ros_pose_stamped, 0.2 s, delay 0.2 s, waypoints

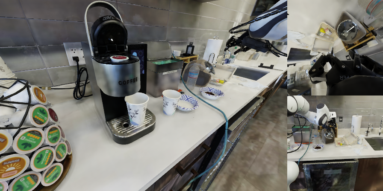R 696 -318 271, 63 -30 -71, 65 71 27, 68. Camera 333 618 379, 72 -49 -50, -55 -84 3
pose: {position: {x: 0.6959, y: -0.3184, z: 0.2715}, orientation: {x: 0.378, y: 0.845, z: -0.011, w: 0.378}}
gripper: {position: 0.0679}

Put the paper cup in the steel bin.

pose: {position: {x: 0.6785, y: -0.4524, z: 0.2430}, orientation: {x: 0.517, y: 0.738, z: -0.026, w: 0.433}}
gripper: {position: 0.0677}
